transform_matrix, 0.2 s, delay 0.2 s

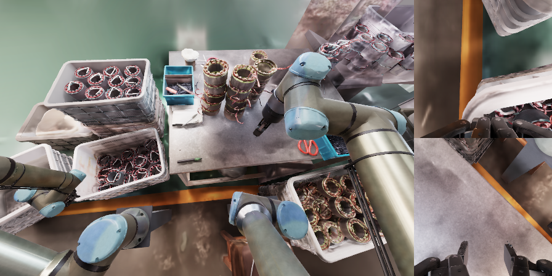R 341 -266 984, 0 -1 -100, -71 70 -1, 48. L 174 821 442, 1 1 -100, 100 6 1, 0. Camera 73 7 1496, 42 -8 -90, -7 -100 5
right matrix: -0.702 -0.712 0.005 0.341 -0.712 0.702 -0.006 -0.266 0.001 -0.008 -1.000 0.984; gripper: 0.048
left matrix: -0.062 0.998 0.010 0.174 0.998 0.061 0.010 0.821 0.010 0.010 -1.000 0.442; gripper: 0.000

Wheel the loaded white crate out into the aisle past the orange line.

right matrix: -0.702 -0.712 0.004 0.341 -0.712 0.702 -0.007 -0.266 0.002 -0.008 -1.000 0.983; gripper: 0.049
left matrix: -0.084 0.996 -0.001 0.146 0.996 0.084 0.007 0.806 0.007 0.000 -1.000 0.440
